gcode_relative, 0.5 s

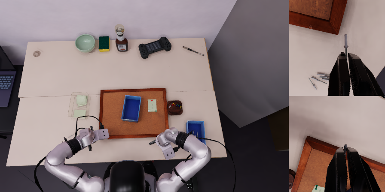R 200 -142 81, 1 1 -100, -43 90 1, 4. L 224 209 57, -1 1 -100, -97 -26 1, 3. Camera 67 -46 1130, 35 -2 -94, -3 -100 1

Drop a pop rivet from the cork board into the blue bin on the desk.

T1 G91 G1 X7.2 Y-70.5 Z6.1 A0.1 B0.0 C-13.7 S0.0
T2 G91 G1 X-11.3 Y-70.8 Z-3.7 A0.2 B0.1 C-11.9 S0.0
